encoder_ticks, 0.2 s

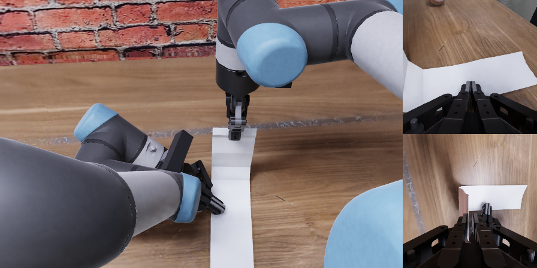R joints -176 -65 85 -104 -89 102, 611 -62 176, -10 1 -99, -98 14 10, 8. L joints -200 -48 102 -140 -142 94, 548 -21 22, -31 -73 -61, -92 39 0, 1. Camera 93 60 799, 63 -8 -77, -12 -99 0
51,1308,3011,866,1038,3214,8,-230,1502,3204,455,433,3121,1

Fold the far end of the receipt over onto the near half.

54,1282,3035,860,1039,3216,0,-230,1502,3204,455,433,3121,0
